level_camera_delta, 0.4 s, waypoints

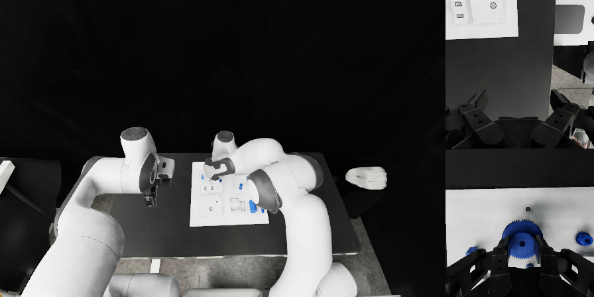R -2 1034 741, -8 98 19, 100 8 5, 31. L -234 786 438, -1 100 -2, 1 -2 -100, 85. Camera 1093, 2 76 65, 100 -2 0

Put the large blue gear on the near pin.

R498508506500500500469
